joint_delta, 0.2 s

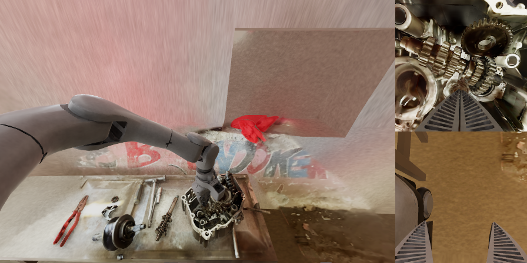R joints -94 -19 20 -119 8 -71 20, 150 -410 -120, 14 0 -99, -1 -100 0, 119. L joints -38 16 120 -92 -12 24 -56, 439 -8 57, -1 -1 -100, -64 77 0, 0. Base. Camera 42 23 721, 84 0 -54, 0 -100 0

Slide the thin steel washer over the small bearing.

L492503498487496500497500 B500500500
